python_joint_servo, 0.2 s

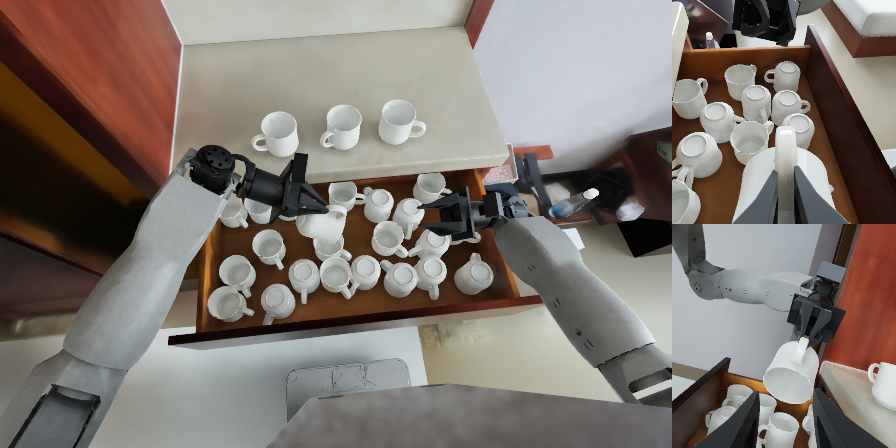R joints 1 -32 17 84 -48 33 88, 426 -151 305, -7 95 29, 97 -1 25, 32. L joints 13 34 -28 -100 9 17 78, 455 47 321, -20 -86 -47, -98 17 9, 9. Torso joints -44. Base. Head -6 66. Camera 166 53 897, 40 -4 -92, -10 -99 0
right.servo_j([0.024, -0.564, 0.296, 1.462, -0.842, 0.571, 1.529])
right.gripper.move(0.032)
left.servo_j([0.229, 0.598, -0.493, -1.752, 0.163, 0.305, 1.353])
left.gripper.move(0.009)
torso.move(-0.044)
base.move(0.000, 0.000, 0.000)
head.move(-0.099, 1.153)

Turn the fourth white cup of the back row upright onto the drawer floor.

right.servo_j([0.009, -0.493, 0.333, 1.394, -0.937, 0.700, 1.615])
right.gripper.move(0.034)
left.servo_j([0.165, 0.553, -0.402, -1.744, 0.301, 0.419, 1.312])
left.gripper.move(0.000)
